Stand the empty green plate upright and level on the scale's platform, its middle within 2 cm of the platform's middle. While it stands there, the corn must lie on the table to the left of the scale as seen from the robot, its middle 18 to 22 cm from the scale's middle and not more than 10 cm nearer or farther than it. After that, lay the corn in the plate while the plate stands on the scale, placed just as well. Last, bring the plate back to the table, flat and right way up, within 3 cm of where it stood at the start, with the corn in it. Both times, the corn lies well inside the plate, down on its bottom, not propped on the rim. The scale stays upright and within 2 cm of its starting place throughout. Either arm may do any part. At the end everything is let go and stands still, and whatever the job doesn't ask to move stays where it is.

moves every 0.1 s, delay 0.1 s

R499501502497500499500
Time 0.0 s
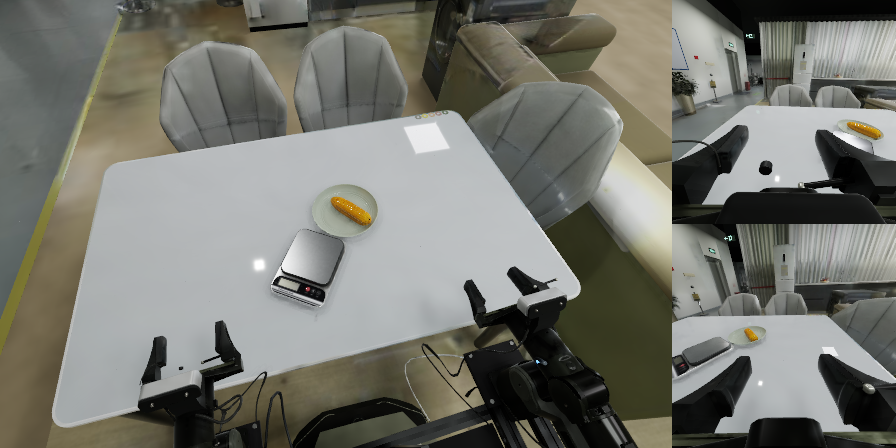C556 R577654320471516594596500529084 L435646293471503596596506528083

R498501504493500497500
R495502509488499494500
R493500513484498492500
R490498518482497491500
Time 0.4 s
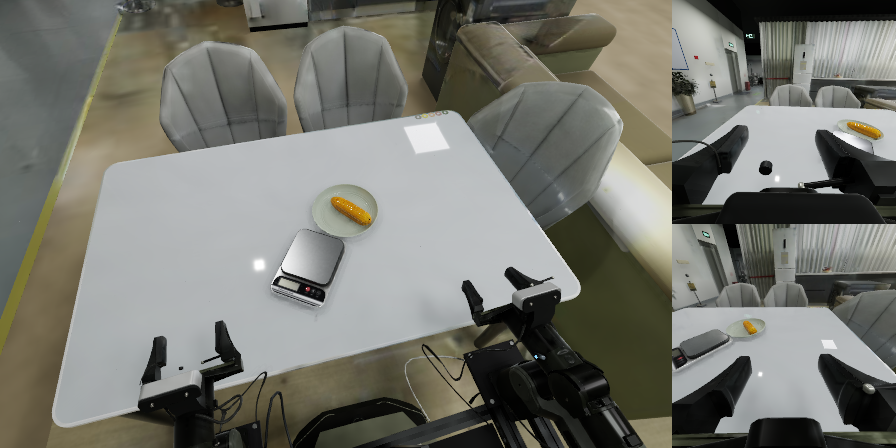C556 R576656321472527592596499530084 L435646293471503596596506528083

R488499522481497490500
R484501526481495489500
R481502529482494489500
R477503533483493489494
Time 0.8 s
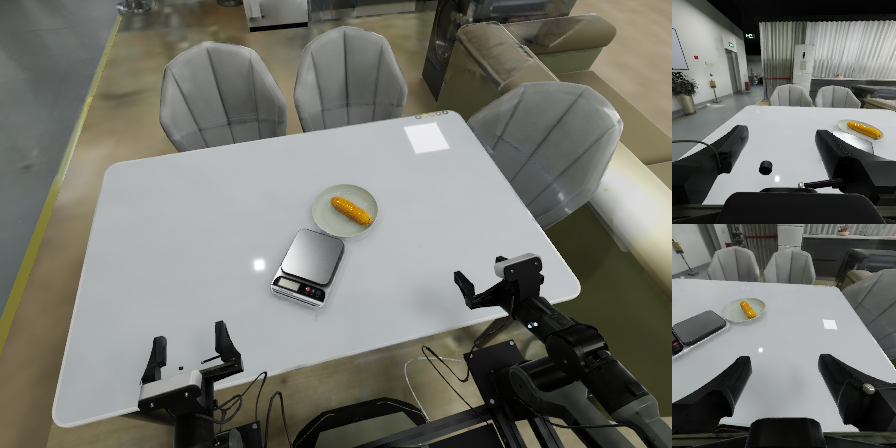C556 R573657328472550582594496534084 L435646293471503596596506528083

R475503535484492489494
R480502527489493492500
R478502526491492493500
R474503526491491494500
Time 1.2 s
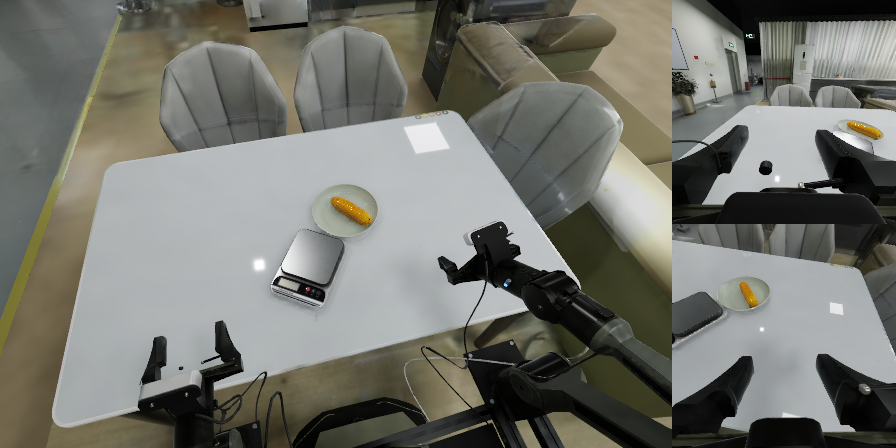C556 R566660338473567570590492542078 L435646293471503596596506528083

R470501529491490495500
R468500529493490496494
R466500528494490496494
R465500527494490497500
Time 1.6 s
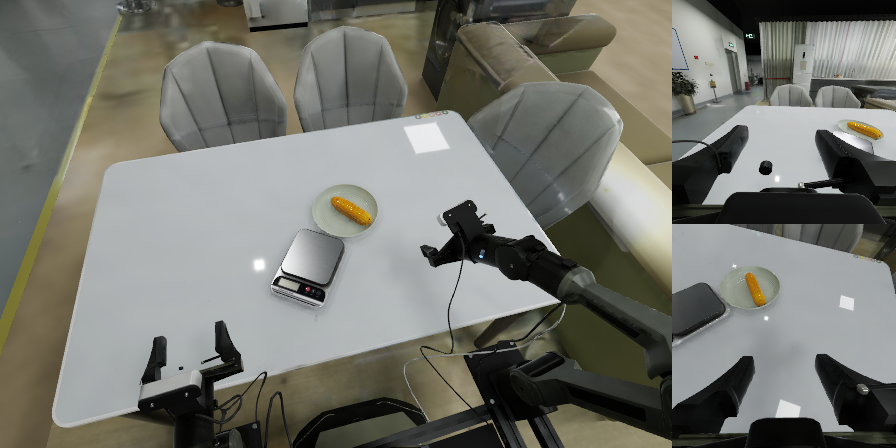C556 R557662348471575560585492551074 L435646293471503596596506528083

R466498527495490498500
R466497526496490499500
R465496525497491500500
R464495525498491501494
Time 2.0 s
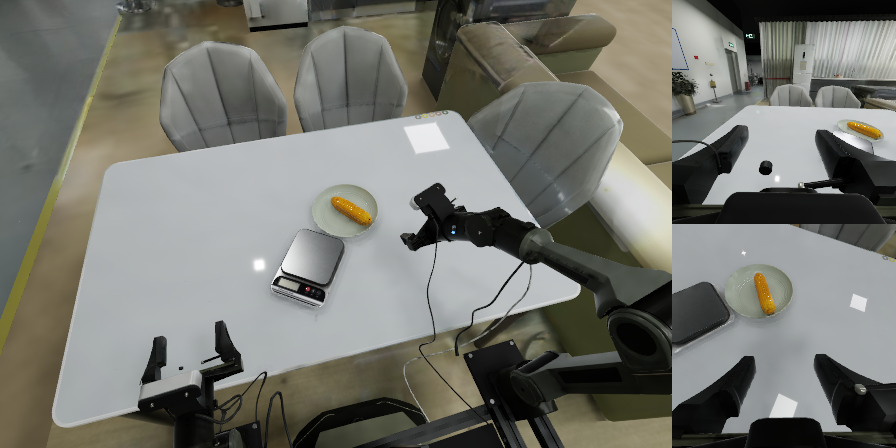C556 R547666358468580552580493560072 L435646293471503596596506528083

R464493525499491502494
R465491524500491503500
R464489524500491504500
R464487524501492504500
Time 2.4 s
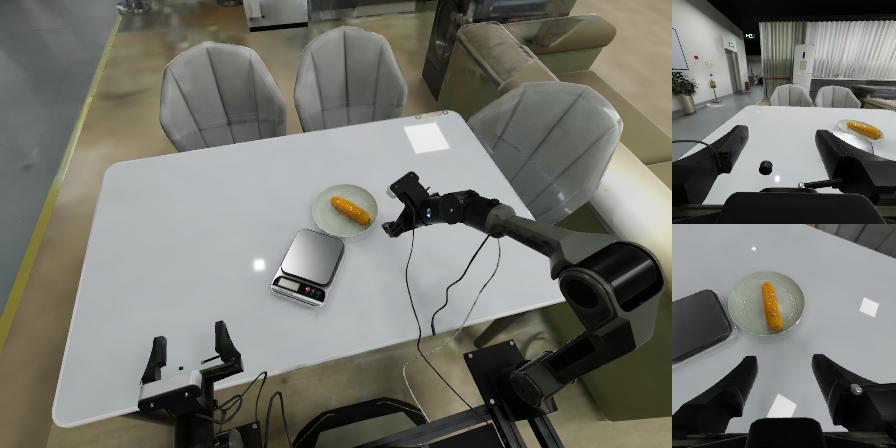C556 R536670369464581546574495567067 L435646293471503596596506528083

R463486524501492505500
R465484521502492506495
R469481517503493506494
R473478513503494506500
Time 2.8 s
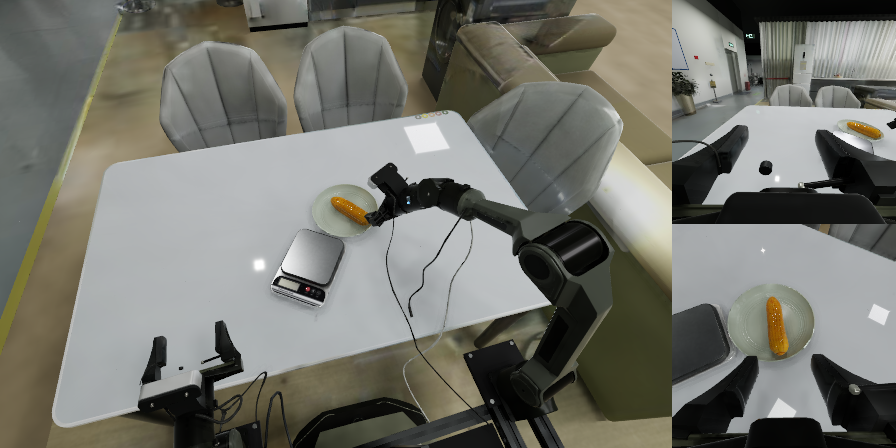C556 R526674378459580543570497571063 L435646293471503596596506528083

R477475509503495506500
R481473506503495505500
R486471502503496505500
R487470500503496505500
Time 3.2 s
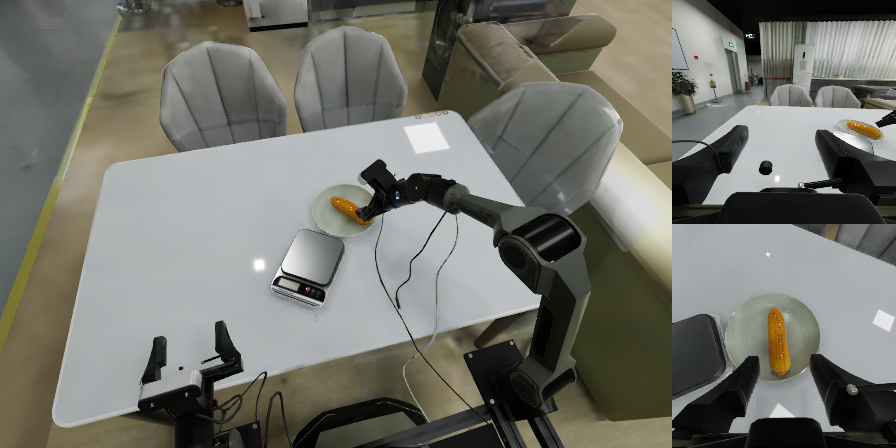C556 R521676384456579543568498574061 L435646293471503596596506528083

R487469500503496505500
R487469500503496505500
R487468500503496505500
R487468500503497505500
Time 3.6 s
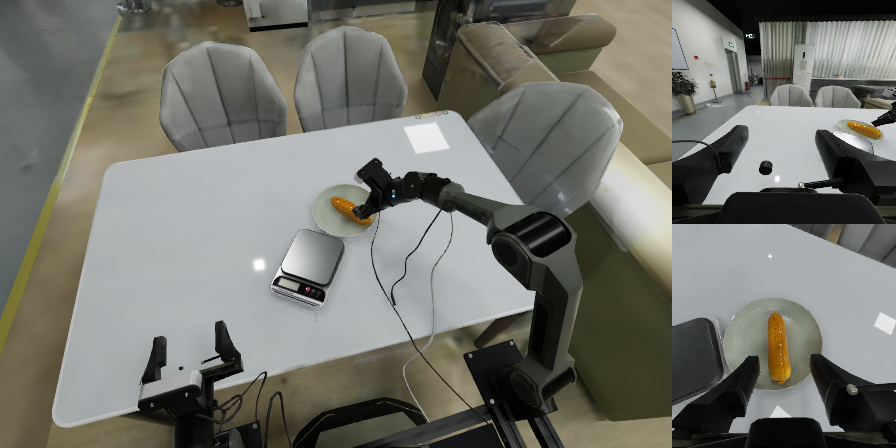C556 R518677386455578542566498575061 L435646293471503596596506528083

R487467500503497506500
R489466497503497505500
R492465496503497505500
R493464495503497505500
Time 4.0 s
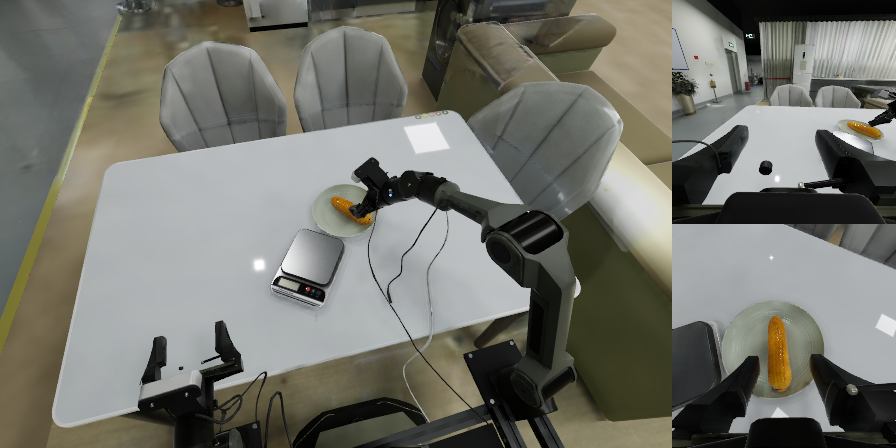C556 R517678387454578542566498575061 L435646293471503596596506528083

R493464494503497505500
R494465494502498505500
R494465495502498504500
R495467496503498504500
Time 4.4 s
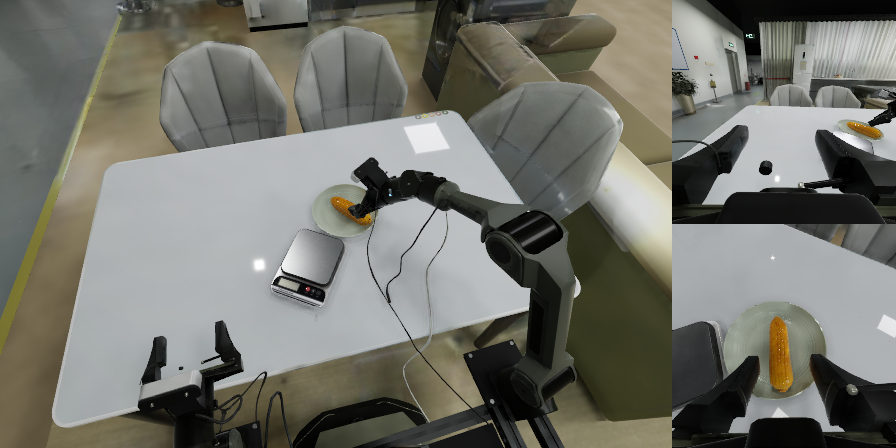C556 R516677387453578541565499576061 L435646293471503596596506528083

R496471497503499504500
R498482498502500502500
R499493499
hold
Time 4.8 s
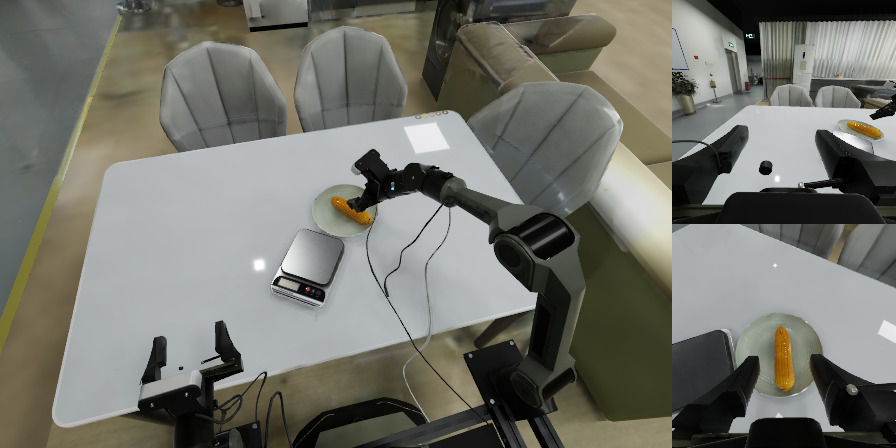C556 R515669386449575543564500577061 L435646293471503596596506528083

hold
hold
hold
hold
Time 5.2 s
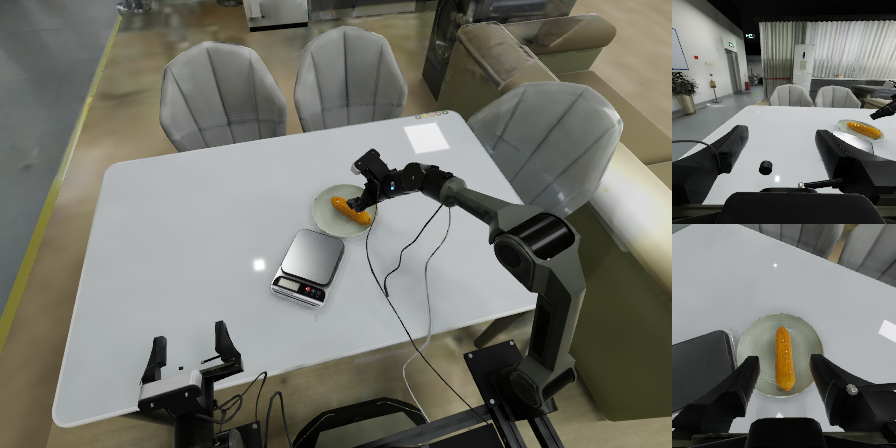C556 R515669386450575543564500577061 L435646293471503596596506528083

hold
hold
R498510502500499500500
R496519503499498500500
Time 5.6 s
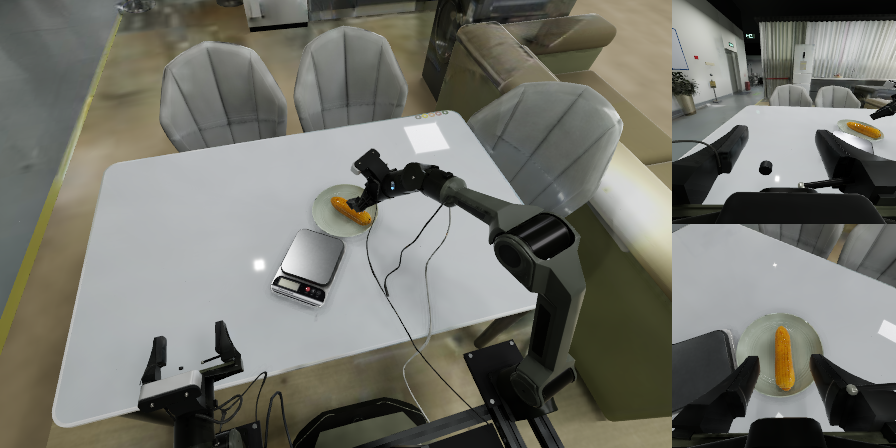C556 R515669386450575543564499577061 L435646293471503596596506528083

R493532505499497499500
R491543508498497499500
R491541508499498499500
R490539508499498499500
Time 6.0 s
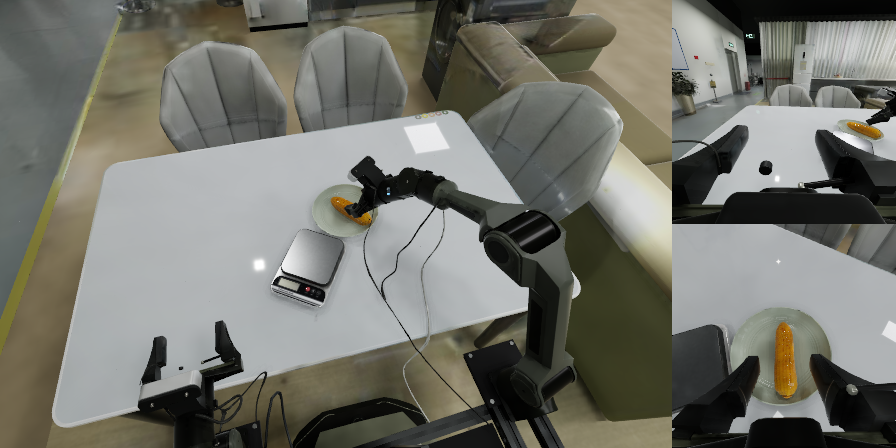C556 R513678387449577539561500579061 L435646293471503596596506528083

R489537509
R490532509
R491528508
R494517505500500501460
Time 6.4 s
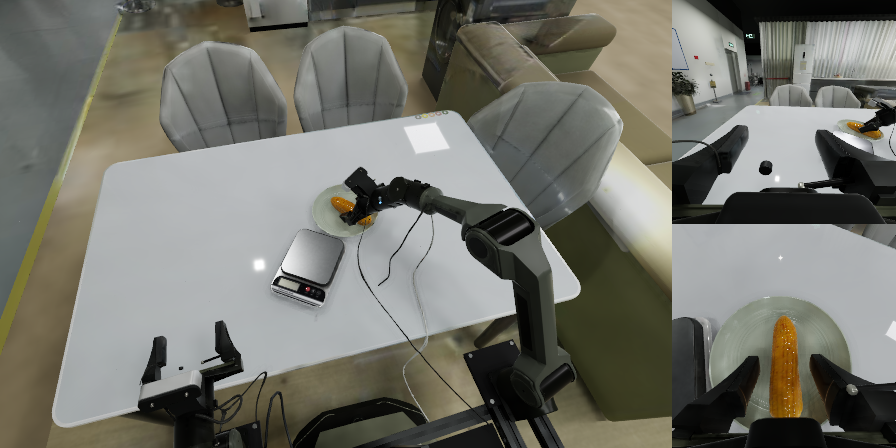C556 R510690389449577538560500580061 L435646293471503596596506528083

R497508502500500501460
R499503501500500501460
R500502500500500500465
R500502500500500500467
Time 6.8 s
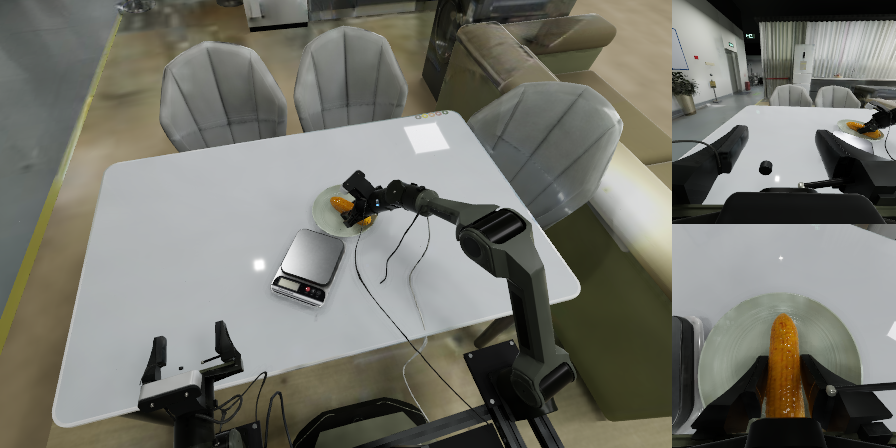C556 R509692390449577538560500580034 L435646293471503596596506528083

R500502501500500500467
R500502500500500500467
R501494499
R503488497
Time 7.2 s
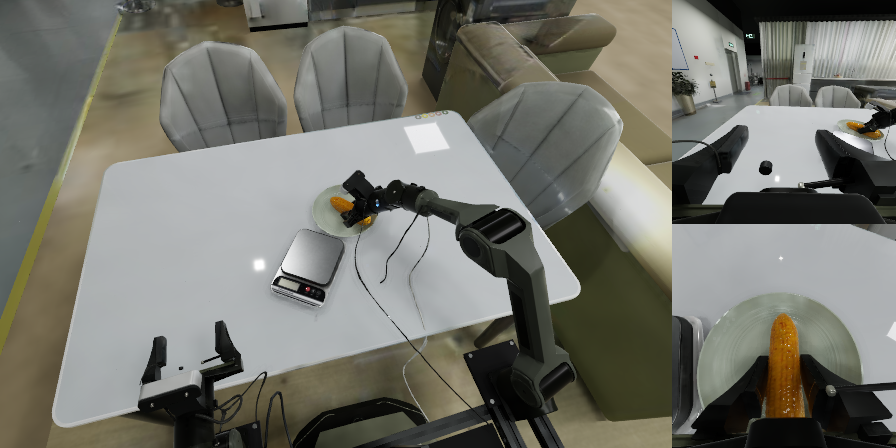C556 R509693390449577538560500580034 L435646293471503596596506528083

R505477494
R506465491
R506465489
R506471489
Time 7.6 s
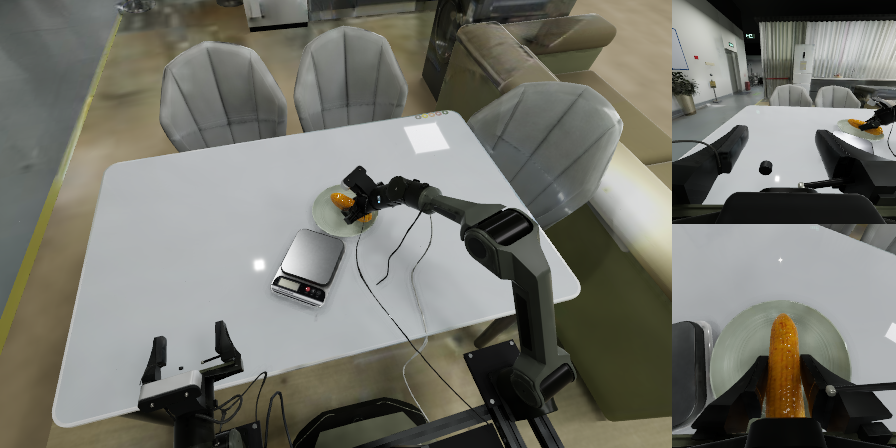C556 R509686390449576539560500580034 L435646293471503596596506528083

R505484491
R504494493
R503498495
R502499496
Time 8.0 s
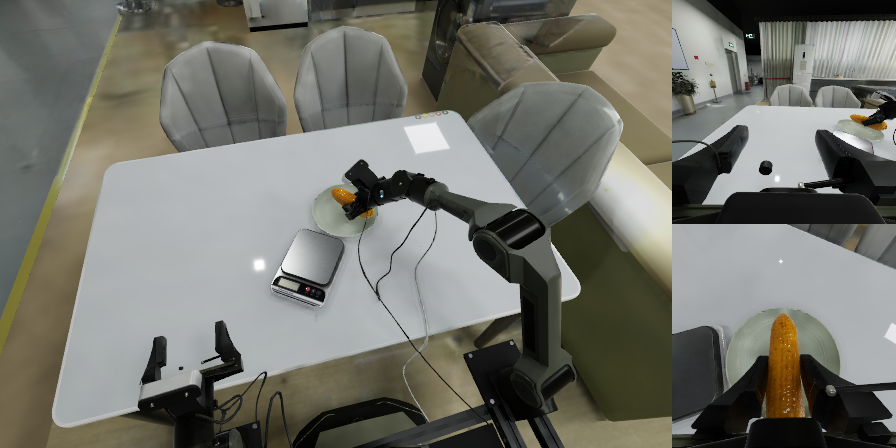C556 R510681388448576539560500580034 L435646293471503596596506528083

R502499496
R502498496
R502498497
R501498498
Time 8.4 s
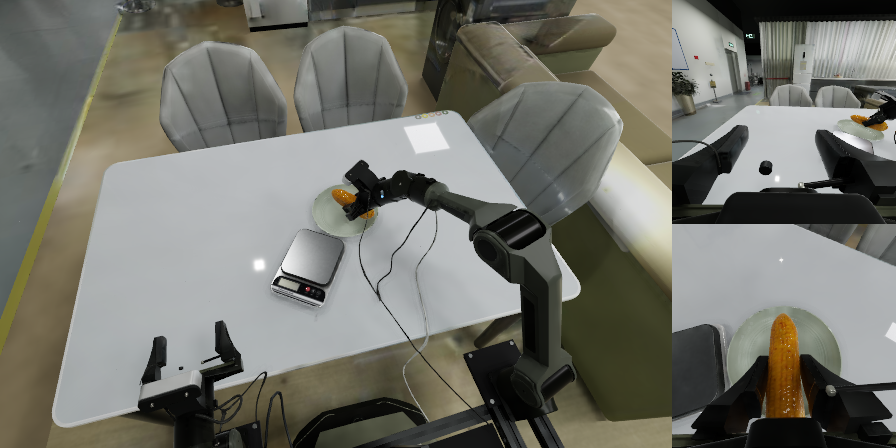C556 R510681388449577538560500580034 L435646293471503596596506528083

hold
hold
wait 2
R492500492
R484500485
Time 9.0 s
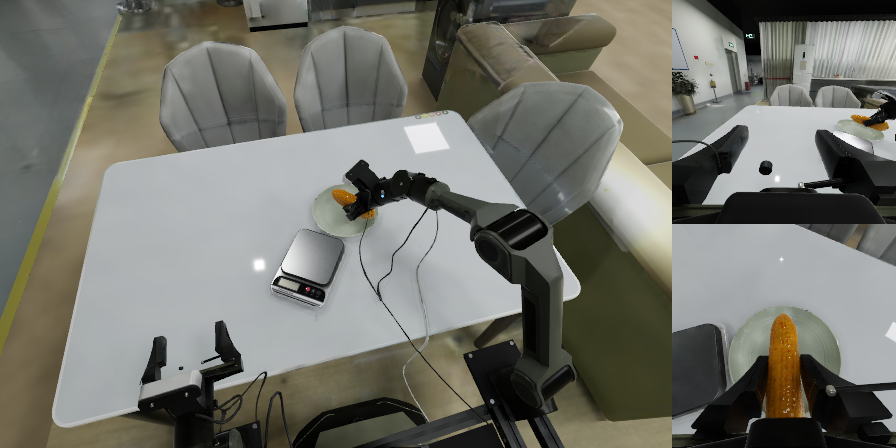C556 R510680387449577538560500580034 L435646293471503596596506528083

R476499477500499501490
R469497473
R469496475502498501490
R469496475503499501490
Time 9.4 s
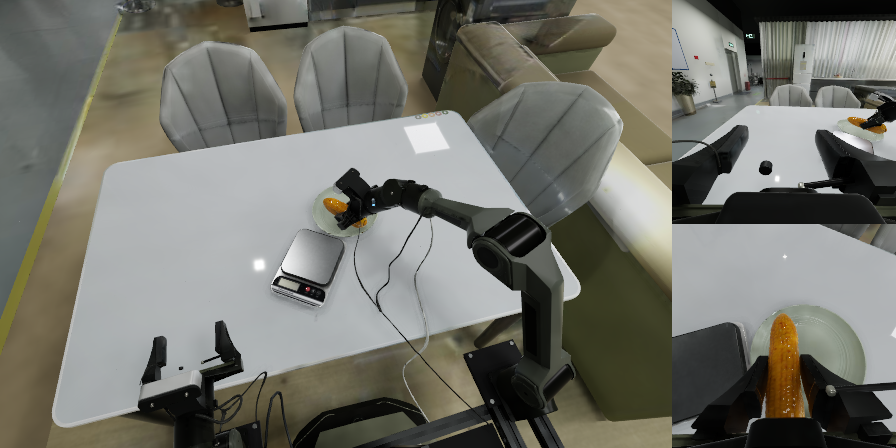C556 R503681379448578535558502581034 L435646293471503596596506528083

R469496475503499501490
R468496474503499501490
R477496484503500501490
R477496485503500501490
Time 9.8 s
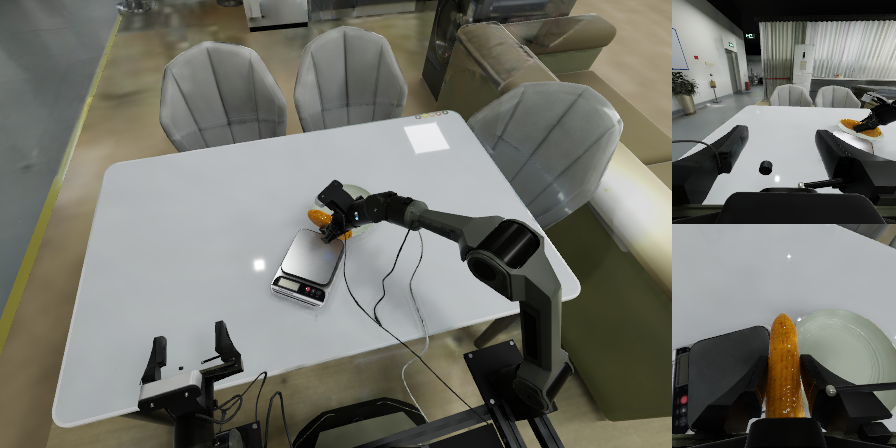C556 R493680369448578534556502583034 L435646293471503596596506528083

R473496482503500502490
R469495479504500502490
R474494485504499502490
R473493485504499503490
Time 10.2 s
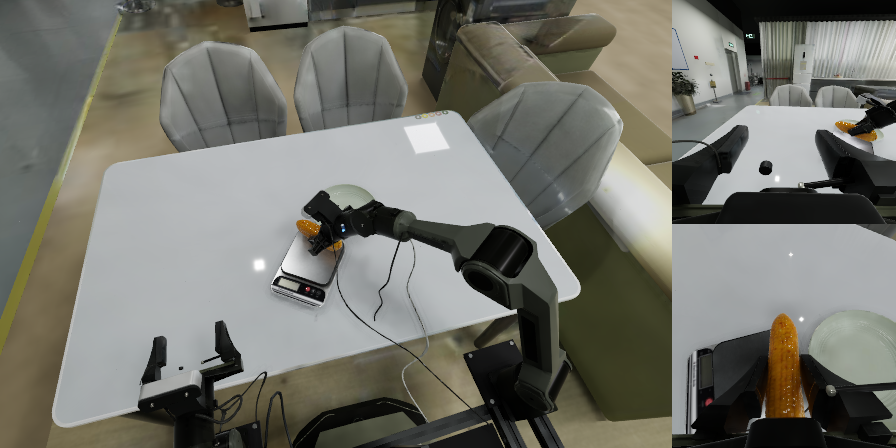C556 R486681361449579533556501583034 L435646293471503596596506528083

R469493483505498503490
R465494480504499503490
R472495486504499503490
R471498484503499502490
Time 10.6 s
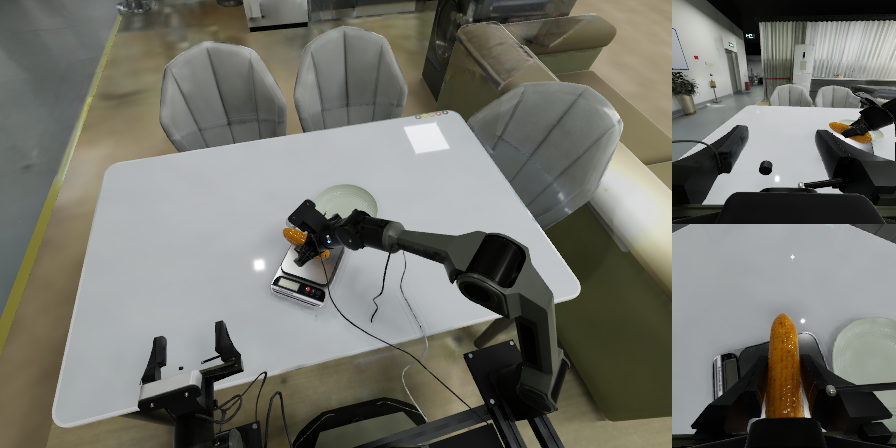C556 R478679353447578534555501583034 L435646293471503596596506528083

R470499481503498502490
R466499478503498502490
R473500483503498501490
R472499482503498501490
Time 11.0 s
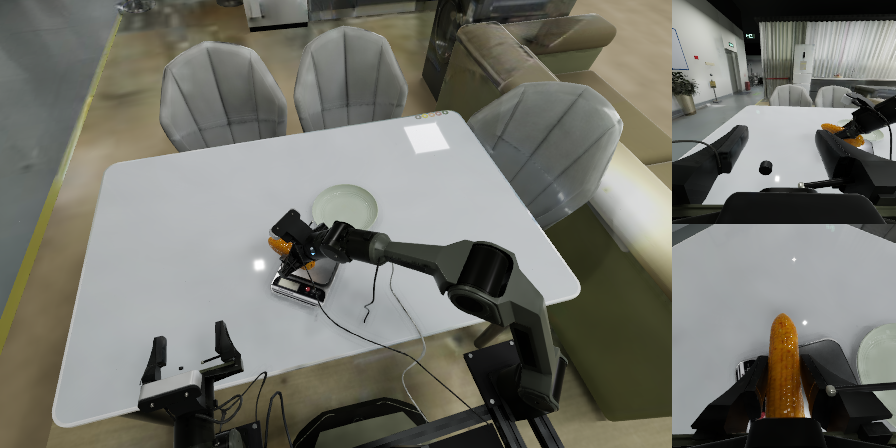C556 R470678346446577534555501584034 L435646293471503596596506528083

R470499480503498501490
R466498477503498502490
R473498483503498502490
R472499481503498501490
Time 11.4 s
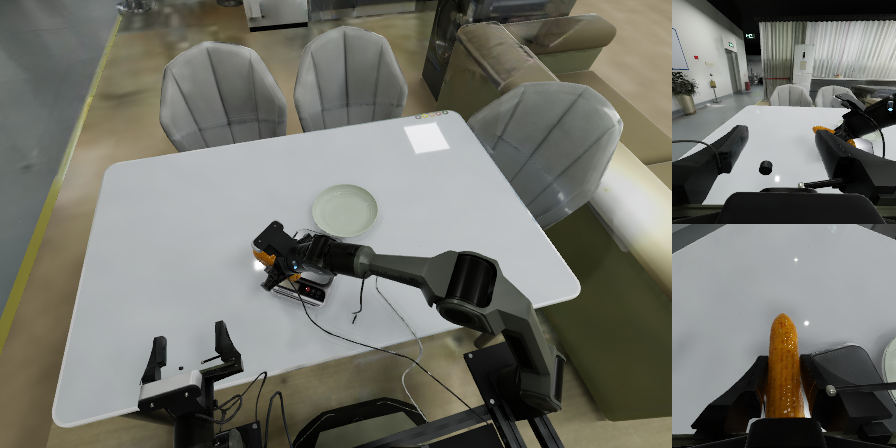C556 R462678339446577534554501584034 L435646293471503596596506528083

R470498479504498501490
R466498477504499501490
R463501474504499502490
R462504474503498502490
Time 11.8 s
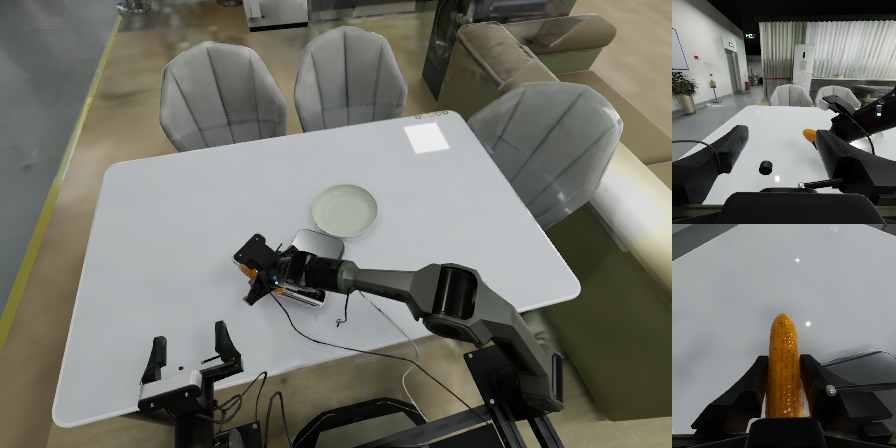C556 R453679331446577534554500584034 L435646293471503596596506528083

R469504481503498502490
R472510487504498501490
R473515491504499501490
R477518497504499502490
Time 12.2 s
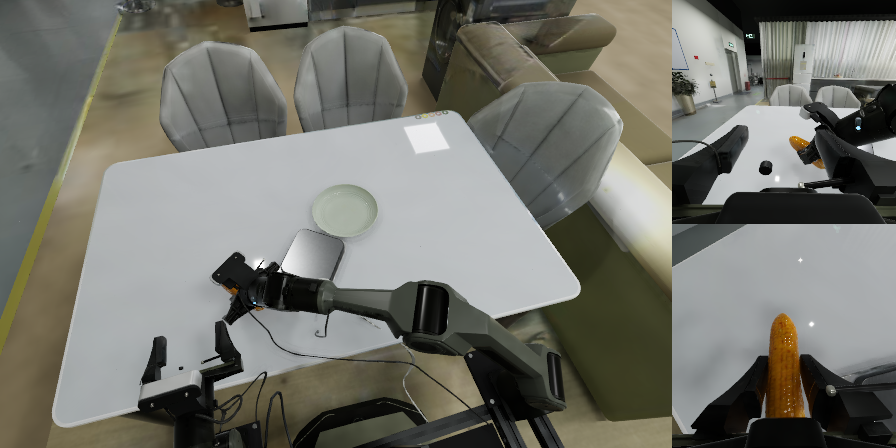C556 R443683323446577534554501584034 L435646293471503596596506528083

R482519501504499502490
R488511503504498502490
R491501505505498503490
R492494505505498503490
